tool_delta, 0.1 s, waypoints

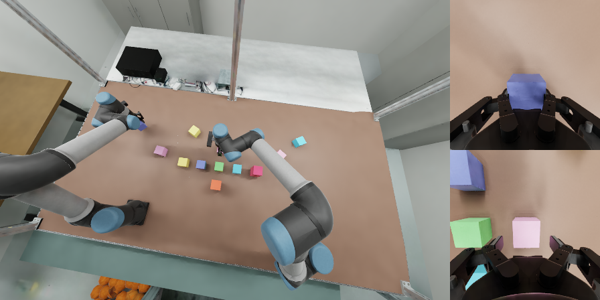R -24 865 263, 0 100 0, 13 0 99, 85. L -641 872 450, 0 100 -1, 77 0 64, 50. Camera 959, 0 96 27, 100 0 0

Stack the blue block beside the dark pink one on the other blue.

R379579500500500527501 L500500499500500500460
